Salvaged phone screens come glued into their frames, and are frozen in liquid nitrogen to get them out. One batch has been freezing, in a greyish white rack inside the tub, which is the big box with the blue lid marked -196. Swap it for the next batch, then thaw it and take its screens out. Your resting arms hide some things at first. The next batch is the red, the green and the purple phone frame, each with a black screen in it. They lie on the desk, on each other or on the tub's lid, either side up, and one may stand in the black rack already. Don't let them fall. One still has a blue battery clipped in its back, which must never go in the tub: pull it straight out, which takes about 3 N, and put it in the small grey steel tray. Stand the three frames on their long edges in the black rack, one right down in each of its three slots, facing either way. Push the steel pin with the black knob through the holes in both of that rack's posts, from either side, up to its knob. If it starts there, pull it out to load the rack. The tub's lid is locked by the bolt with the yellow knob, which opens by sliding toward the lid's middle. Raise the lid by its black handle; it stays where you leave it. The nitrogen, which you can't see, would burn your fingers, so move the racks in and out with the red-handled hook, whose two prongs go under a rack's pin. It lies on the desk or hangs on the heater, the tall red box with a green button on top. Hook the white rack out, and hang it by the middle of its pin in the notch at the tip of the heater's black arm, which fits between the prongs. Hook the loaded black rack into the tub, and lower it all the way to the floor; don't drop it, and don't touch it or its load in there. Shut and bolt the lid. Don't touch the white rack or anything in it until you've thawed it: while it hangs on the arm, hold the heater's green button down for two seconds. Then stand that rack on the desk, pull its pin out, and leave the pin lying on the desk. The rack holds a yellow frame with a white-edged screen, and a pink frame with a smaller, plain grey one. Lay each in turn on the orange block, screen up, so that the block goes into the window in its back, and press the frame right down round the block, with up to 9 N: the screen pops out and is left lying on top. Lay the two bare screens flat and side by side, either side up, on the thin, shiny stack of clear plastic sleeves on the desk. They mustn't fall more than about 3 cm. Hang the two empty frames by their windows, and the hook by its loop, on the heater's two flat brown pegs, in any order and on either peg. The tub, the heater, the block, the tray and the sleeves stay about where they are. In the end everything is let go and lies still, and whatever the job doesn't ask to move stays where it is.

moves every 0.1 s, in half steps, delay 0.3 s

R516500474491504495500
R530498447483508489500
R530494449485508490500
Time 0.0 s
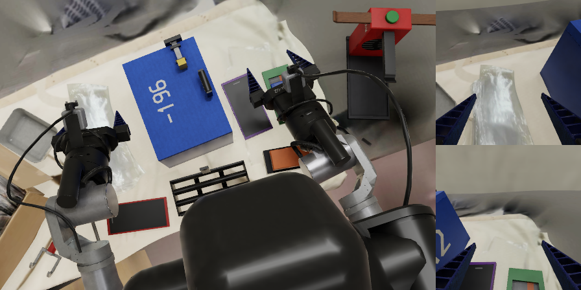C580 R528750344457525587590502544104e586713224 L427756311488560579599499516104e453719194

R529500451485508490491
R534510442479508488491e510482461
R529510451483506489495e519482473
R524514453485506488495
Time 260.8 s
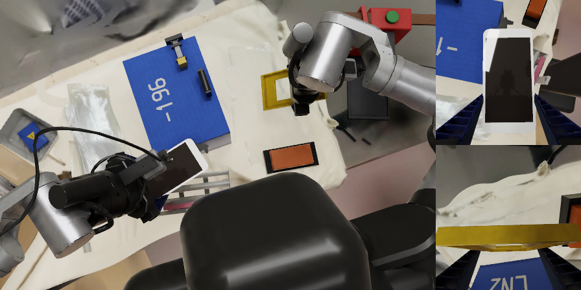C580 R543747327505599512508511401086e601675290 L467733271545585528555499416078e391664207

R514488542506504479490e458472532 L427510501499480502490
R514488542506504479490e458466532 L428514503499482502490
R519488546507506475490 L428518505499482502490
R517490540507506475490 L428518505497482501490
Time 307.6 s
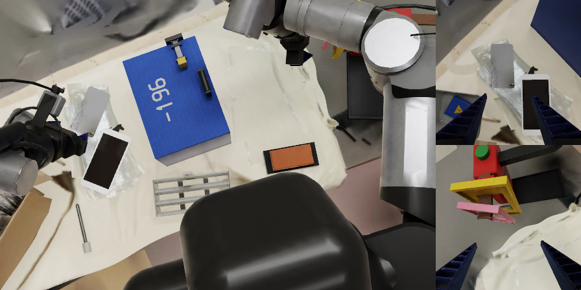C580 R553735354559579516493524403101e563651307 L416755303519587547593499464071e393670212

R490496492
R492498493499500504500
R497500497e500486500
Re500488500
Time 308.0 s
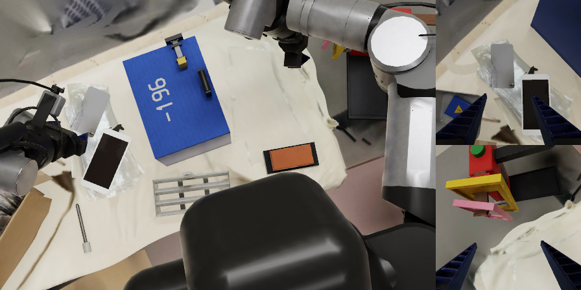C580 R552735352556581515492524403101e564650307 L416755303519587546593499464071e393670212

hold
hold
hold
hold
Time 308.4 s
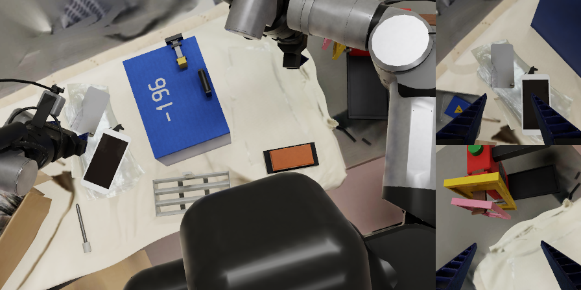C580 R551734351555582515492523403101e564648307 L416755303519587546593499464071e393670212

hold
hold
hold
hold
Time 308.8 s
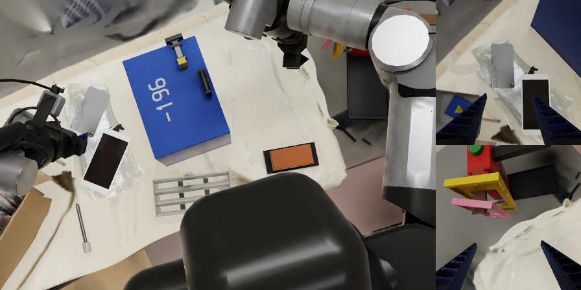C580 R551734352555582515492523403101e564648307 L416755303519587546593499464071e393670212

hold
hold
hold
hold
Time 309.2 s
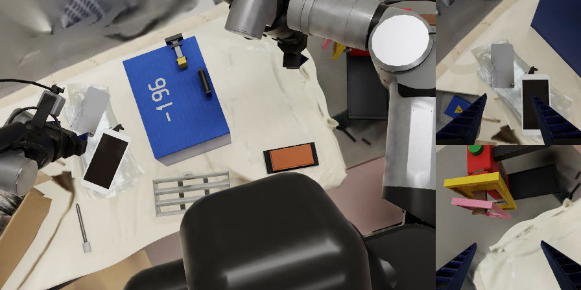C580 R551734352555582515492523403101e564648307 L416755303519587546593499464071e393670212

hold
hold
hold
hold
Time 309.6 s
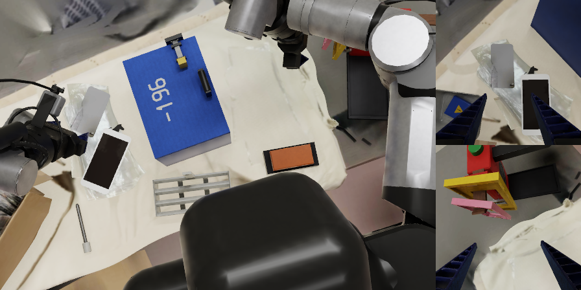C580 R551734352555582515492523403101e564648307 L416755303519587546593499464071e393670212

done
